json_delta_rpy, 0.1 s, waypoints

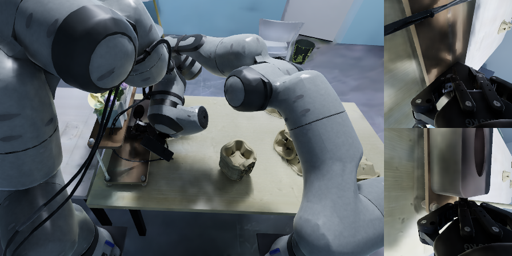R 592 237 83, -28 66 -70, -3 72 70, 2. L 408 231 82, 30 73 -62, -2 65 76, 29. Camera -182 14 780, 67 0 -74, 4 -100 3

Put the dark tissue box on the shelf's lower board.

{"right": {"position": {"x": 4.5, "y": 1.2, "z": 0.0}, "rotation": {"roll": -0.3, "pitch": 1.1, "yaw": 0.6}}, "left": {"position": {"x": -1.9, "y": -1.8, "z": 3.2}, "rotation": {"roll": -0.4, "pitch": -0.6, "yaw": -0.4}}}
